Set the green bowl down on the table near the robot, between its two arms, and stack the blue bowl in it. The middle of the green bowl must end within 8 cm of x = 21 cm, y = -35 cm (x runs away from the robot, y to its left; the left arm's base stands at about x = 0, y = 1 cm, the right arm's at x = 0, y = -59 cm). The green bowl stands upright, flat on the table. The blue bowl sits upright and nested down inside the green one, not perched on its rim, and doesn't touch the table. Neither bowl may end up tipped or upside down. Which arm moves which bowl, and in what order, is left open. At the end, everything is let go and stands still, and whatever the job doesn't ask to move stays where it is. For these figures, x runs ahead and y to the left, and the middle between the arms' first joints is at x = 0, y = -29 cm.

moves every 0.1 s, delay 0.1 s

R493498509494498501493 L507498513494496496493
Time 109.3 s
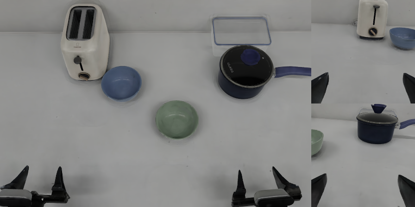C561 R562703310492522597600497509088 L420699309503517599600496497088

R487496518487497502493 L515497526489492492493
R478484531485496504490 L520483544489487489490
R474478540485496506493 L524474556491483487493
R471484543483496506490 L528481561489483485489
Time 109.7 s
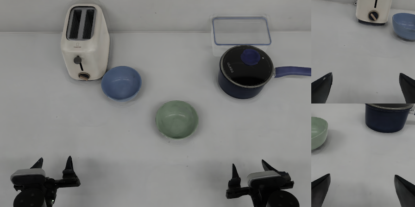C561 R555704319486545588599502515076 L429700323496539592599488509076

R470489542481495506493 L529489560486483485492
R469496540480495506489 L529497558483484485489
R468500539479495506492 L530502556482484486493
R468504538478494505489 L529507554481485487489
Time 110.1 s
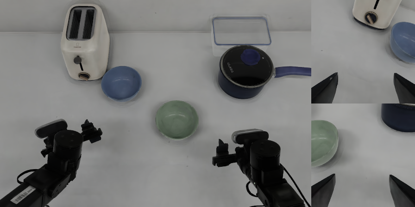C561 R544702335478565573598512518062 L441699346488559580591475532063

R468505538478494505493 L529510553481485487492
R472507532479495505490 L526512546481486488489
R475509526480495505493 L522513539482487488493
R481507517482495504489 L514511526484488490489
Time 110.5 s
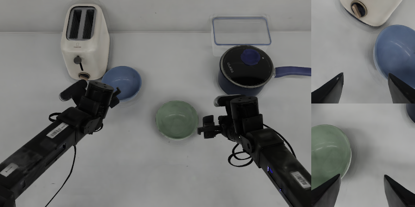C561 R534705349470580552595523520050 L453702366487577562580471553050

R486506511484496503493 L509509517486490492492
R493502505490498502500 L503505507491494496500
R498501501495499501500 L500503502496497498500
hold
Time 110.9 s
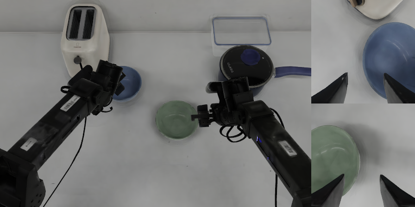C561 R531707351466586539594528519043 L455705369488585551573472563042

R499499502 L499499503
R498499503 L498498504
R498499503 L498498504
R499499502 L499499502
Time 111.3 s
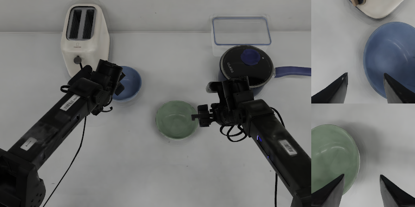C561 R531707351466586539594529519043 L455704370489585551572472563042

hold
hold
hold
hold
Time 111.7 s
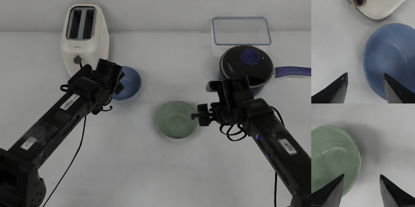C561 R530706351466586539594529519043 L455704370488585551572472563042

R494508504 L498508505
R489516509 L497516509
R485522513501500500491 L496522513500500501491
R485523514501501500491 L496523514500500501491
R489518512502501500485 L498519511500501500485
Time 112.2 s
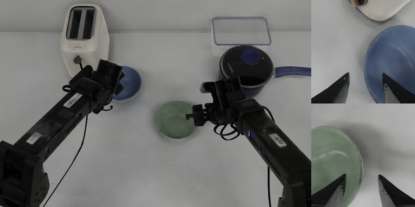C561 R526714355465586538593530520035 L454712374487586550572473564034

R492514509501501500489 L499512510501501499489
R496506506501500500470 L501504506501501499470
R499503502501500499475 L501502503501501500475
R499499502502500499489 L501500501500501500489
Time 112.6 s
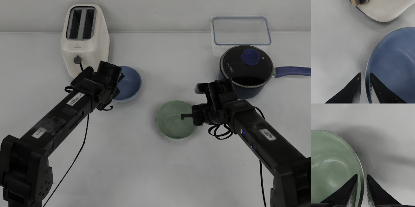C561 R524718357466586538594529519004 L453715376487585551572473564004

R499499502
R498492501 L501494501
R498486500 L501489501
R498477495 L501481500
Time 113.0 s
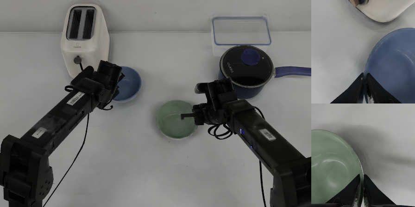C561 R524717357466586538594528519004 L453714376487586550572474564004

R498472491 L501476499
R498478488 L502476499
R498485487 L503477499
R499493491 L502486499
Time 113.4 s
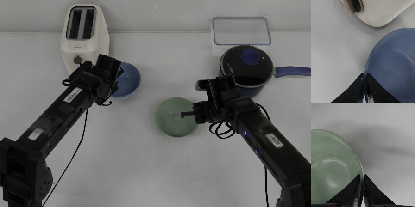C561 R524709354466585539594528520004 L453708376487586550573474564004

R499498495 L501492499
L501494500
L501494501
L501494501
L501494501
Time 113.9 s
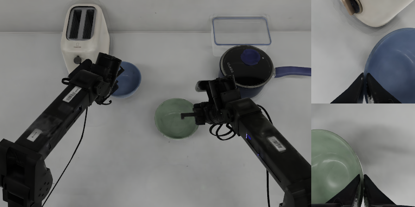C561 R524708353466586539594528520004 L453706375487586550573474564004

L501495501
L501497501
L501498501
hold
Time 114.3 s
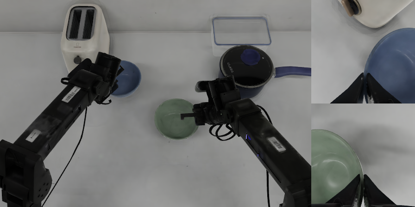C561 R524708352466586539594528520004 L454705376487585550573473563004

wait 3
R498500485500498500497
R497500469500496500497
R493498450500493501497
R492498441501492501497
R491499436500491501497
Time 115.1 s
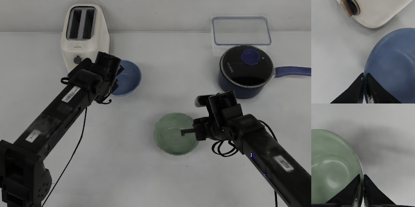C561 R522708334464586536592528526004 L454705376487585550573473563004

R491501436501492501497
R493508442500493500497
R494513448500494500497
R496518465501496500497 L505497491500506500496
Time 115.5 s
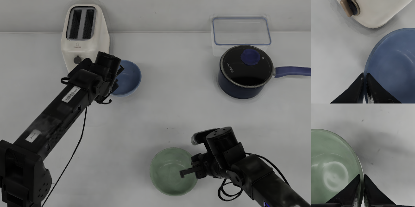C561 R519710310460586531589528536004 L454705376487585550573473563004

R497521479501497501497 L511495482500511500496
R498517493 L518492471500516500496
R498512499 L522491465500519500496
R498504503502500501515 L524491461500521500496
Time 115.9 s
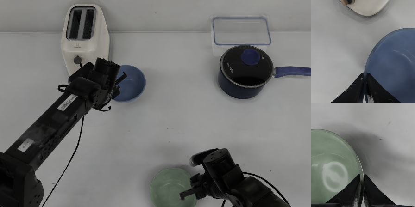C561 R519718304459586530588529539004 L459701366497585552582472550004

R498501503501500500515 L524492461500521500496
R499498502501500500525 L522494461500520501496
R500496501500500500516 L522495461500520501496
R509484497501501500508 L522495460500521500496
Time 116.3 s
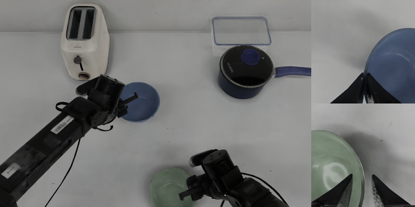C561 R519718305458585531587529539031 L468698350511585552592472527004

R518474493 L522496460499521500496
R535466492504506496508 L522498459499520501496
R547464492506510493508 L521500458499520501496
R559468496508512491521 L520502457499520501496
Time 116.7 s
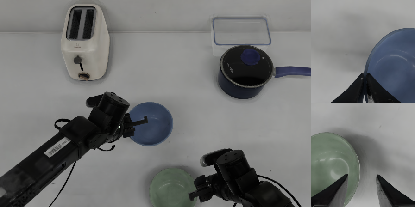C561 R529705303462584539591526534038 L476695335524585547596472503004

R564474499508513491517 L520502457500520500496
R557482501507511491525 L518503462500519500496
R549485502507510492517 L516503467500518500496
R536489502507508493525 L511503476500516500496
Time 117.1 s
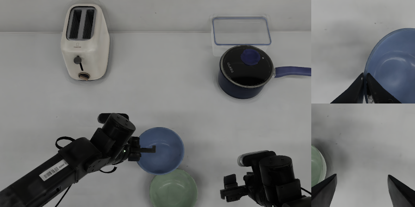C561 R551696304478582553597514519070 L483696320534585541594472480004

R526492502506506494517 L508502482499515500496
R514496501504503497509 L504502491499509500496
R506499501 L501503495499504501496
R502500500 L500503497
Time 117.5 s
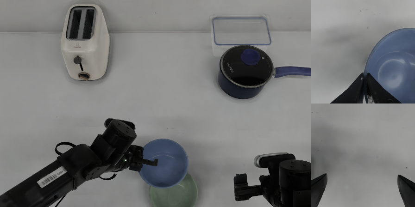C561 R557694304484579559599510514087 L485696316538585536591472469004

L500503497
L500502498
L500502498
L500502498
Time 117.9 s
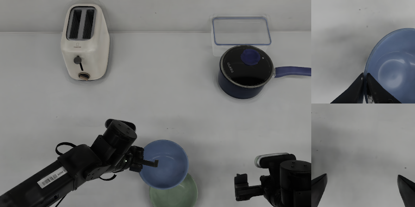C561 R557694304484579559599509514087 L485696316538585536591472469004

L500502499
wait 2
L505502490
L510502481
L515503474
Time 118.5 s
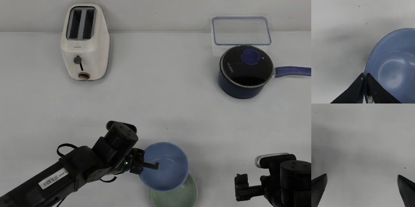C561 R557694304484579559599509514087 L487697312538586534590473467004

L515505473
L511516480502498499496
L508525488502497499496
L504525497502497499496
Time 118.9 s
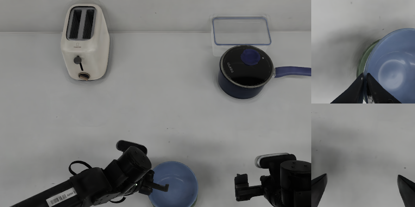C561 R557694304484579559599509514087 L491704302538586533590473467004

L503520502502498498496
L502514504502498499496
L502510504
L500504503501498499514
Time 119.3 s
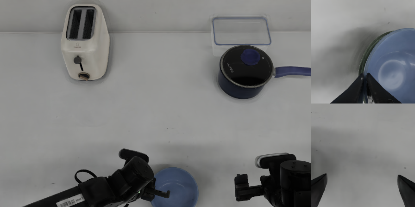C561 R557694304484579559599509514087 L492710302539586535590472467004

L500501502501499499514
L500499502501499500511
L499500502
L498500501
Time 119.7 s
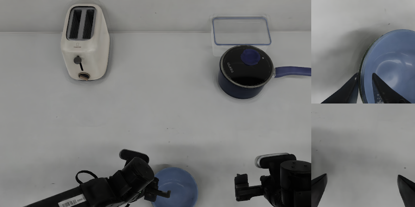C561 R557694304484579559599509514087 L492711302539585535590472468017

L498500501
L498500502
L498500501
hold
L494489496
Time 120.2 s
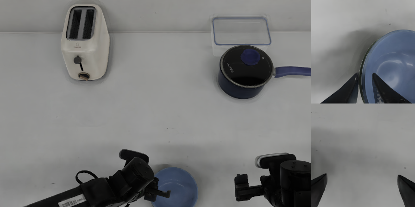C561 R557694304484579559599509514087 L492711302539585536591472468017

L488477491
L481464484500500500524
L476458479500500500524
L474461478499500501536
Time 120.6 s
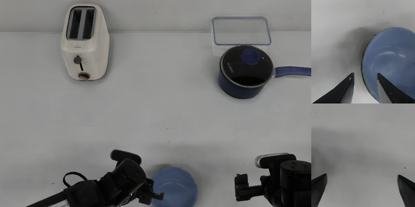C561 R557694304484579559599509514087 L486698297540584536590471468039

L474466479499500501525
L478476483499500502536
L483482486499500501525
L491491492499500501513
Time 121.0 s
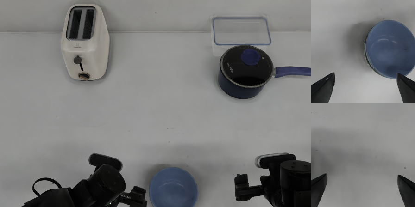C561 R557694304484579559599509514087 L478687291539585536591472468085

L496496497
hold
hold
hold
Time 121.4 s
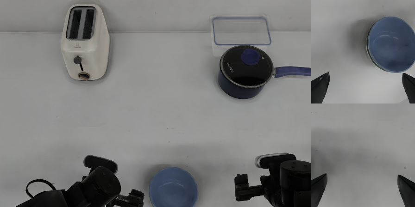C561 R557694304484579559599509514087 L477687290538585535591472469086

hold
hold
hold
hold
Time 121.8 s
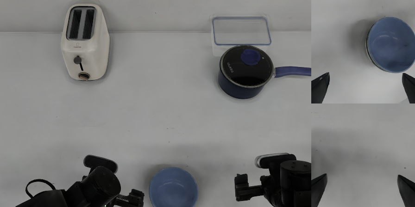C561 R557694304484579559599509514087 L477686290539585536591472469086

hold
hold
hold
hold
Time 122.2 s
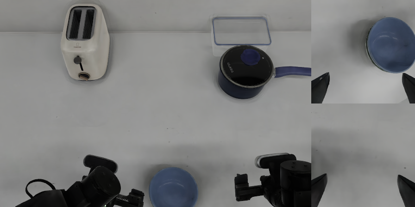C561 R557694304484579559599509514087 L477686290539585536591472469086

hold
hold
hold
hold
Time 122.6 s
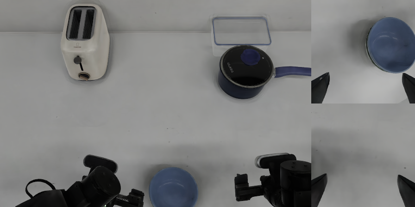C561 R557694304484579559599509514087 L477686290539585536591472469086

done
